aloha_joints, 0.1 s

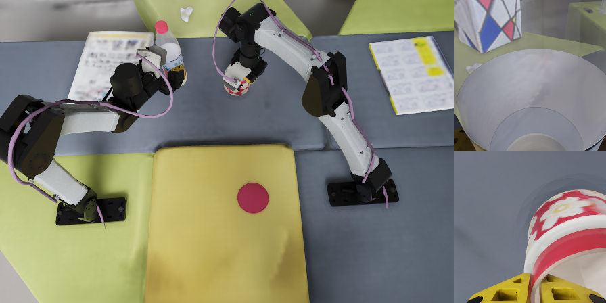R joints 39 146 145 -88 0 -99, 381 -91 89, 2 1 -100, 67 74 2, 5. L joints -33 96 40 45 1 0, 392 141 171, 82 -55 -19, -56 -83 0, 66. Camera -191 0 885, 38 -1 -93, -7 -100 -2
[-0.581, 1.683, 0.702, 0.786, 0.009, -0.001, 0.70, 0.684, 2.553, 2.539, -1.534, 0.004, -1.723, 0.06]

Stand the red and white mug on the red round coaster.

[-0.581, 1.683, 0.702, 0.786, 0.009, -0.001, 0.59, 0.698, 2.402, 2.400, -1.500, 0.003, -1.645, 0.00]
